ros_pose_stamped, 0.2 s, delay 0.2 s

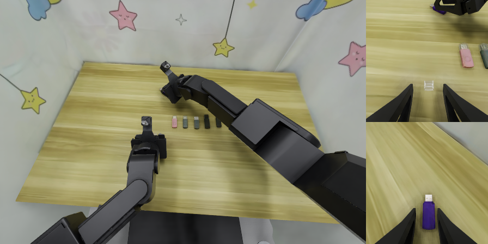R 656 74 26, 48 60 -64, 77 -64 -1, 30. L 450 113 26, 77 0 -64, -1 -100 -1, 43. Base. Camera 217 23 547, 48 -3 -88, -3 -100 1
right_pose: {position: {x: 0.6560, y: 0.0743, z: 0.0256}, orientation: {x: -0.821, y: -0.385, z: -0.380, w: 0.185}}
right_gripper: {position: 0.0295}
left_pose: {position: {x: 0.4502, y: 0.1127, z: 0.0259}, orientation: {x: -0.906, y: 0.006, z: -0.423, w: 0.002}}
left_gripper: {position: 0.0429}
base: {forward: 0.0000, left: 0.0000, turn_left: 0.000}

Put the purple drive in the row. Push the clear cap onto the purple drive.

right_pose: {position: {x: 0.6550, y: 0.0769, z: 0.0273}, orientation: {x: -0.816, y: -0.388, z: -0.383, w: 0.190}}
right_gripper: {position: 0.0433}
left_pose: {position: {x: 0.4519, y: 0.1122, z: 0.0201}, orientation: {x: -0.905, y: 0.005, z: -0.425, w: 0.001}}
left_gripper: {position: 0.0434}
